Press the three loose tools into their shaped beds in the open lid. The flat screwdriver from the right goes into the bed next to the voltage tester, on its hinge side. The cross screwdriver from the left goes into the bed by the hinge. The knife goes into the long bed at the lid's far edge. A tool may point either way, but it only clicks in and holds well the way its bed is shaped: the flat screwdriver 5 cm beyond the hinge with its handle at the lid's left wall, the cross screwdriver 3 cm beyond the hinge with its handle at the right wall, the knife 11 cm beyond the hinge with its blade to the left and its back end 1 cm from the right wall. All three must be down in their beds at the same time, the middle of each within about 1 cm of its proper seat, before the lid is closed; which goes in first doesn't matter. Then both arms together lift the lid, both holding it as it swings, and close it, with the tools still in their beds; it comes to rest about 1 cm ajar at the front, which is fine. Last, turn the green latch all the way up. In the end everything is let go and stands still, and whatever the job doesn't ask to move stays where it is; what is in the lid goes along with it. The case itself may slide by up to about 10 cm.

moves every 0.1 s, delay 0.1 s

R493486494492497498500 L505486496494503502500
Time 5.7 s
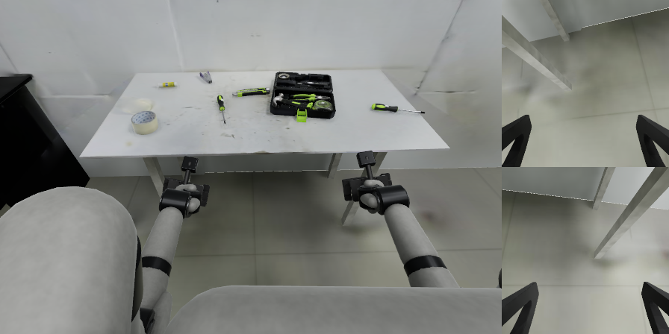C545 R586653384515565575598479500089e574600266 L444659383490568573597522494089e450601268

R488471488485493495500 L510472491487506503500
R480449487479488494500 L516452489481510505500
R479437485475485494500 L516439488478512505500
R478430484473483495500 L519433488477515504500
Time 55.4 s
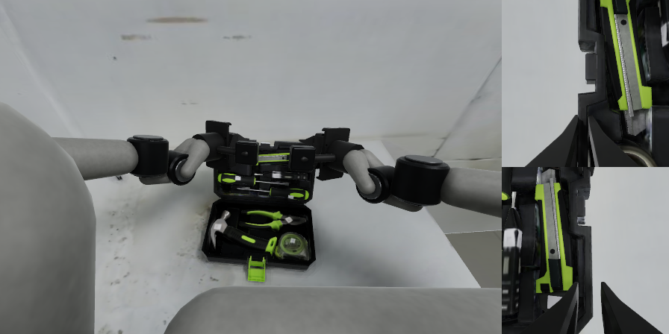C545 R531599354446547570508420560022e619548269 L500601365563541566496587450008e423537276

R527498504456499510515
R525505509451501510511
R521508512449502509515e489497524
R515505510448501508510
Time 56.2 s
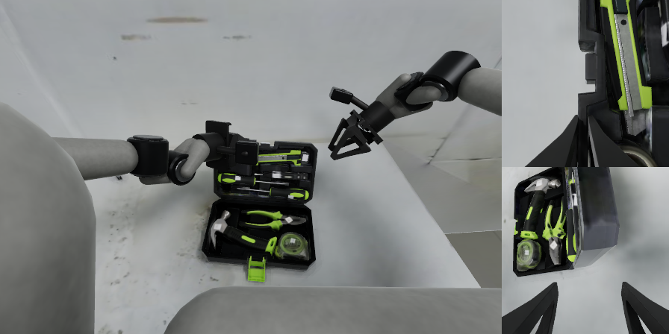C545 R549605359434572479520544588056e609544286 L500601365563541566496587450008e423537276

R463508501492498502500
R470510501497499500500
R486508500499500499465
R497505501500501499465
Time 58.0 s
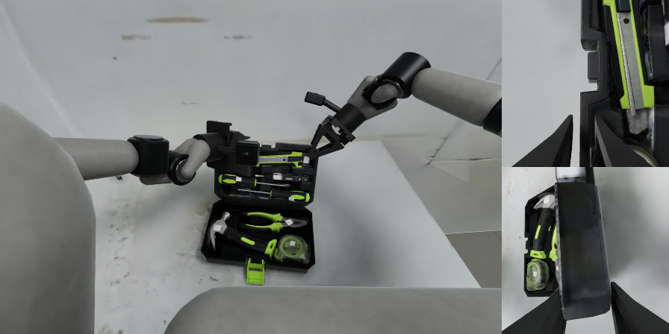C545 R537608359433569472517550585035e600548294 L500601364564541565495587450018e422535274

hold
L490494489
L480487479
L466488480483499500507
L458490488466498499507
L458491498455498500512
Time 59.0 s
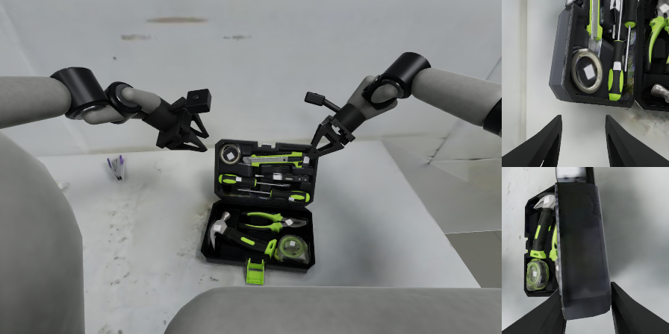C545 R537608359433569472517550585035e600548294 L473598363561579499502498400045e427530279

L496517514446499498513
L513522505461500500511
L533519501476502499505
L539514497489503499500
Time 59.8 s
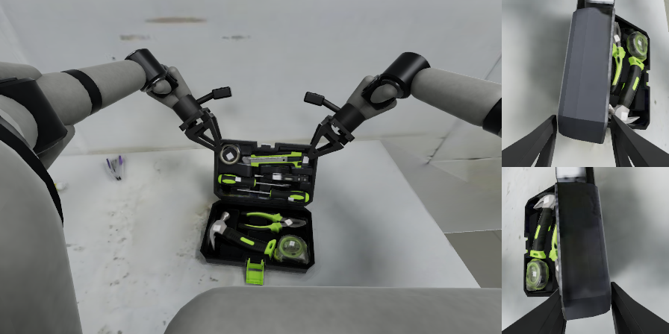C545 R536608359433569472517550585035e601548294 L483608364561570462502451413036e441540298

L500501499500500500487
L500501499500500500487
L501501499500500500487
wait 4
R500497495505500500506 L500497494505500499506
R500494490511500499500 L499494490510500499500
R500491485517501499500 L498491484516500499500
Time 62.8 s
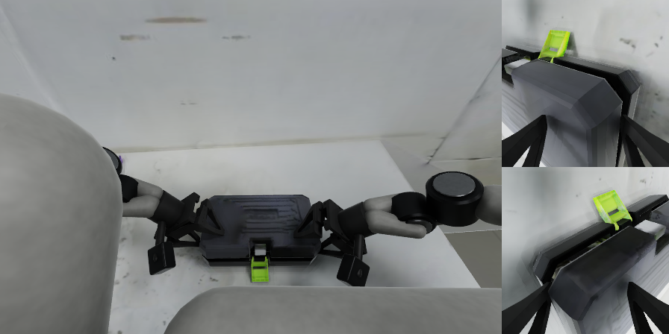C545 R530626310437577507424437514065e621544263 L482626313564577494423564499062e415537264

R494501494500497501500e498500504 L501504501
R494499494e498498503 L500501502
R494499495 L500501502
R494499495 L500501502
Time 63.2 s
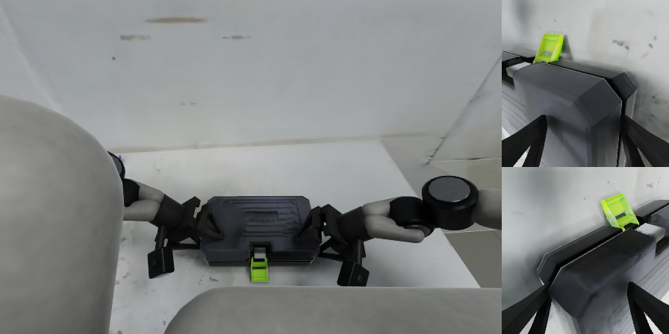C545 R530627310437577507424437514065e621544264 L482627312564577494423564500062e415538264

R494499495 L500501502
R495498496
R495498496
R495499495
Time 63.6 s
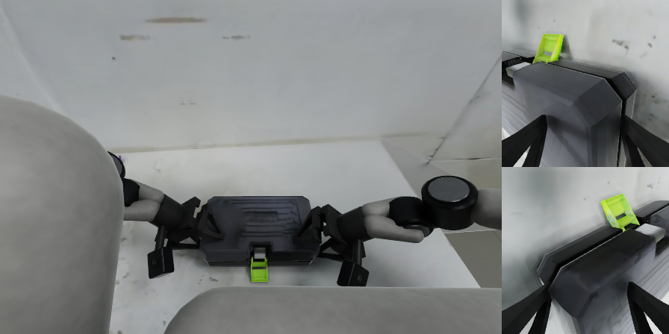C545 R530627310437577507424437514065e621544264 L482627313564577494423564501062e415538264

R495499495
R496499496
R496498496
R496499496
R496499496
R496499496
R496499496
R496499496
R496499496
R496499497
R496499497
R507494496500499501509 L491496501500500500510
R518490495500499501509 L482493501500500500510
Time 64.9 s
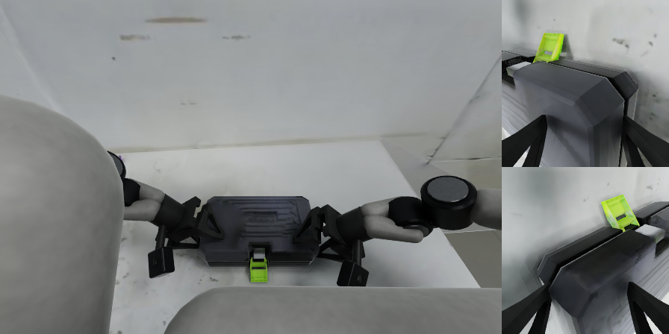C545 R529626309436576505425436512067e621542263 L482627313564577494423564502065e415537264

R515468495501500496500 L482475503
R508451497503502489500 L485459505500499503495
R474460488507502476492 L495464512502500504478
R454486481511503463492 L503480514503501506480
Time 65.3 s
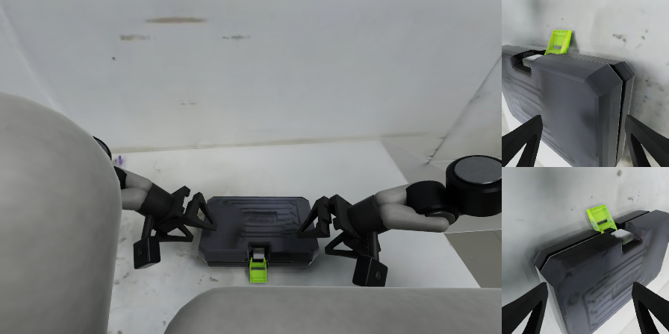C545 R526613304455589510412454512067e617536267 L478615317561579496421561503053e416533263

R436497470509501461488e454517581 L508496511501501506475
R434492478513498459493e416525612 L510499509500502506485
R450503490512499469494e416522592 L509500511501502506475
R465521484507499476500e421517568 L508500512501502506484
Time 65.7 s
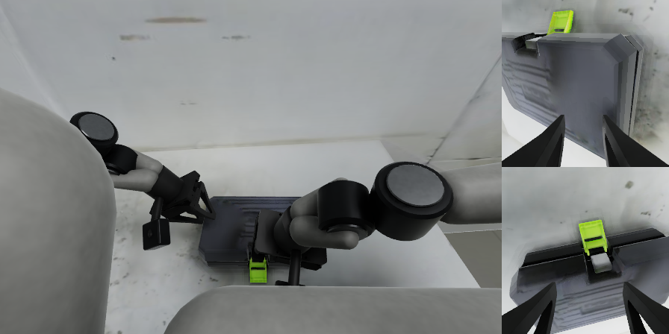C545 R509612297491598519401489509057e604539285 L481616320555583496417555506025e417533265

R481517492504499487500e448503537 L508500513501501505475
R493504503503500497500 L509499512501501505485
R503500509502503499500 L505499507500501504500
R505502507501503499500e499494500 L501497503
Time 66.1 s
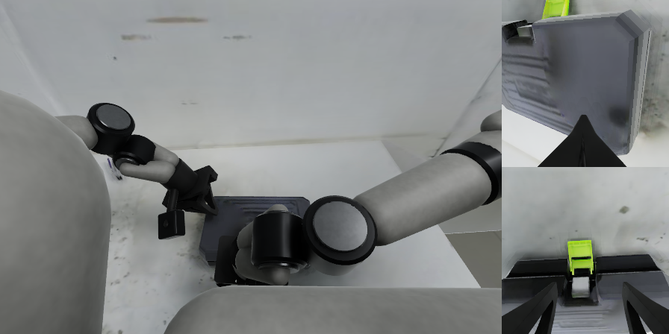C545 R503617293500598521400499506056e589541298 L485617325550587496414550508000e418534269

R505502507501503499500e500494500 L497498500
R505502506 L496498499
R504502504 L496498499
R502501503 L496498499
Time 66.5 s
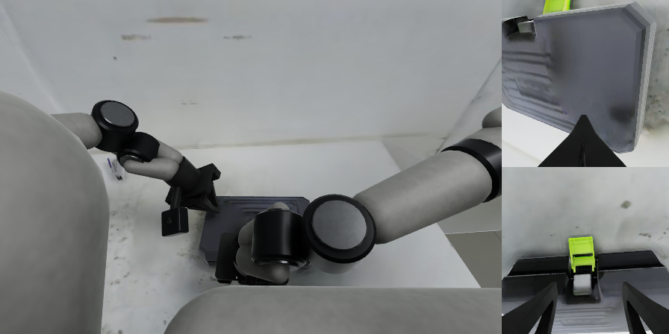C545 R503617294501598522400499508056e589540298 L485616325550587496414550508000e418535270

R502501502 L498499500
hold
hold
hold
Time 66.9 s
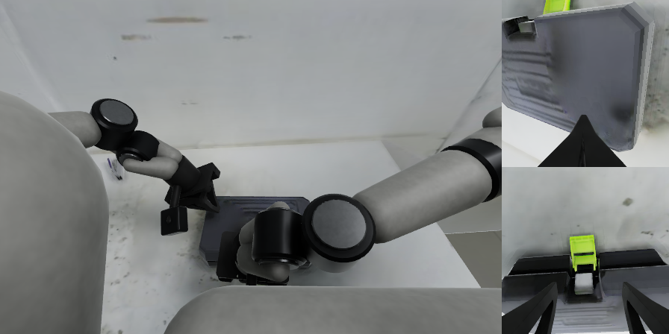C545 R504617294501597522400499508056e589540298 L485616325549587496414550508000e418535270

hold
R502513502500497500500 L500510498500495500506
R504525504500495500500 L499521496500491500500
R506536505500494500500 L499523495500493500500
R504539505500493501500e495510502 L499519496
R502535503499495500500e493510503 L501509501
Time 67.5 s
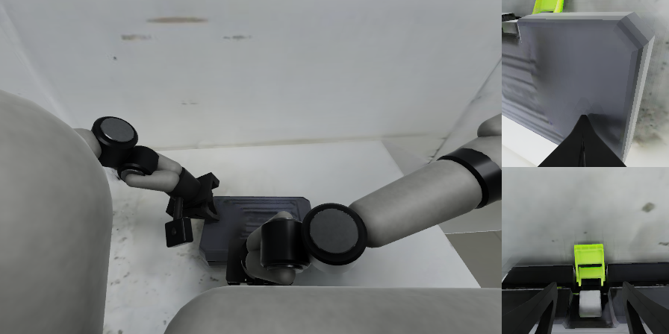C545 R507630297501597522400500502056e589543298 L484622324549587499413549501000e418536269

R498526503500497500500 L501505501
R494519502 L500505501
R496518501 L500505501
R496510499500499501495 L500504501
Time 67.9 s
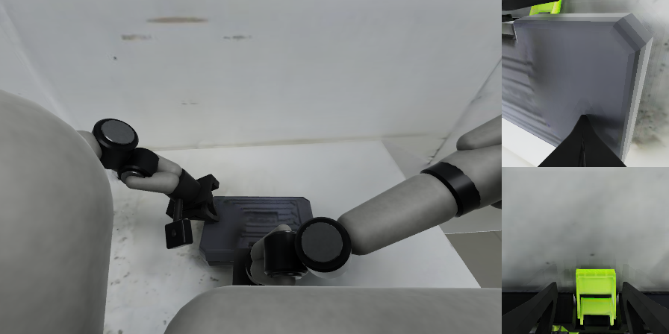C545 R508639299501597523400501501056e587546298 L484622324549587499413549501000e418536269

R496503498500498501495 L500504501
R495499498500498502492 L500504501
R496499499500499502492 L500504501
R496499499500499501492 L500504501
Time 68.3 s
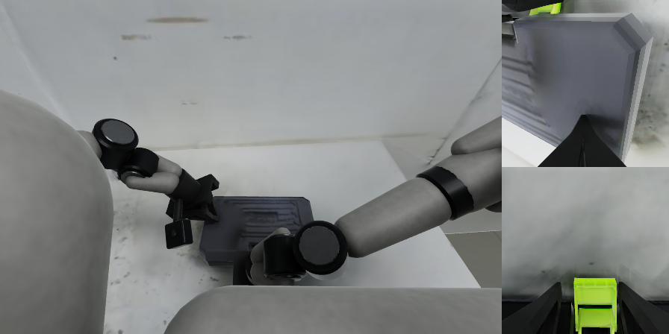C545 R507640299500597522400500500043e586547299 L484622324549587499413549501000e418536269

R497499499500499501492 L500504501
R498499499500499501492 L500505501
R499500498500500500492 L500504501
R500500500500500499492 L500504501
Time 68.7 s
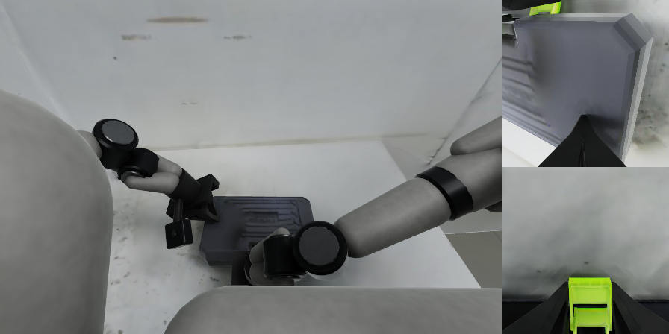C545 R506640299499597523400499499035e586547299 L485622324550587499413550501000e418536269

R500500499500500500495 L500504501
R501500499500500500495 L500504501
R501497498500500500506 L500504501
R501495496 L500504501
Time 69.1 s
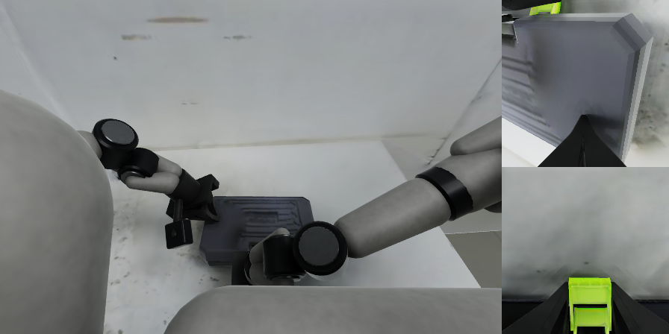C545 R507640299499597523400499499035e586547298 L485622324550587499413550501000e418536269

R500490494 L500504501
R499486492 L499504502
R497482494 L498504502
R497480497 L498504502
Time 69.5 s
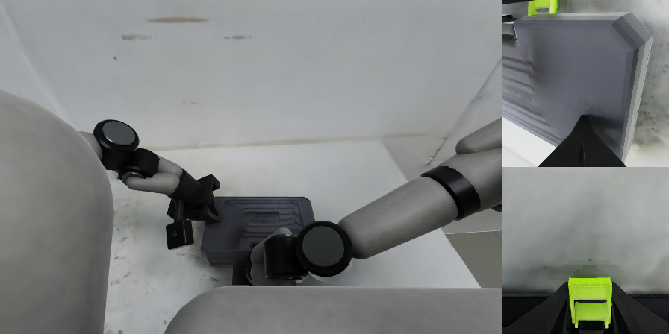C545 R507636297500597523400500500035e587545298 L485623324550586499414550501000e418536269

R497480500 L498504501
R497480504 L497504501
R496482507 L497504501
R496484510 L497504501
